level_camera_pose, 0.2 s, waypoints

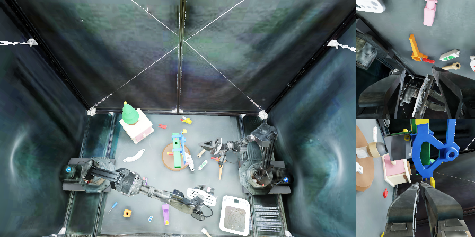R 150 1112 371, -100 -9 0, 9 -99 15, 0. L 187 1131 141, 50 74 45, -86 38 33, 38. Camera 1256, 2 90 44, 100 -2 0
R538778343400491500509401515000 L547783285550574545414538533038

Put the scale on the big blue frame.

R538778343400491501509402515000 L543789294539577550408529527039
